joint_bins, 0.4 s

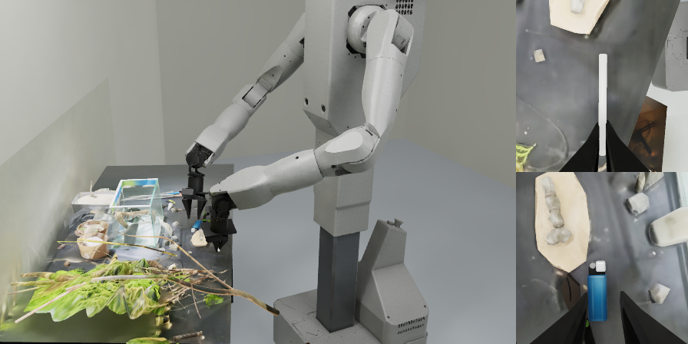R joints -28 -33 58 76 -17 -46 27, 566 -112 49, 19 29 -94, 82 -57 -1, 33. L joints 34 32 -60 -66 -15 14 61, 570 149 45, -4 -30 -95, -99 10 1, 6. Torso joints -135. Base. Camera 1102 1647 887, -39 -86 -34, -91 41 0

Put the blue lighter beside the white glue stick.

122 129 138 126 119 128 124 98 129 128 126 129 125 127 127 0 128 128 128 128
